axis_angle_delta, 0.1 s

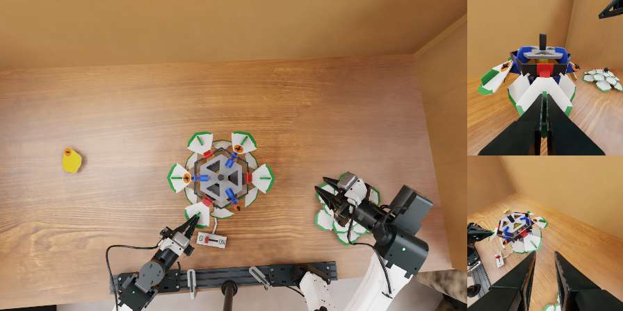R 285 -260 335, 60 63 -49, 68 -73 -11, 27. L 208 76 185, 76 -63 -15, -63 -77 2, 5. Camera 271 -28 1115, 12 -2 -99, -4 -100 1

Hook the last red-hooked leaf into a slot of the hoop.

right position: 0.0 0.0 0.0; rotation: -0.21 0.46 0.86 0.1; gripper: 2.6
left position: 0.3 0.4 -0.1; rotation: -0.06 0.10 0.99 4.6; gripper: 0.0
